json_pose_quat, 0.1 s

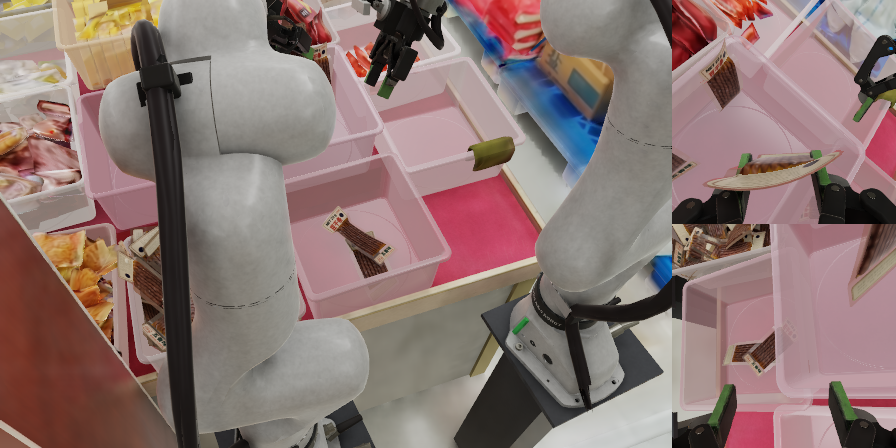R 504 -140 307, -27 57 -78, 91 -11 -39, 76. L 614 -20 354, 13 -62 -77, -77 -55 32, 51. Camera -283 304 1113, 53 -24 -82, -41 -91 0
{"right": {"position": [0.504, -0.140, 0.307], "rotation": [0.324, -0.741, -0.583, -0.075], "gripper": 0.076}, "left": {"position": [0.614, -0.020, 0.354], "rotation": [0.275, 0.859, -0.384, 0.197], "gripper": 0.051}}

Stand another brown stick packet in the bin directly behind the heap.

{"right": {"position": [0.462, -0.170, 0.281], "rotation": [0.272, -0.789, -0.549, -0.046]}, "left": {"position": [0.631, -0.017, 0.332], "rotation": [0.232, 0.901, -0.323, 0.174], "gripper": 0.012}}
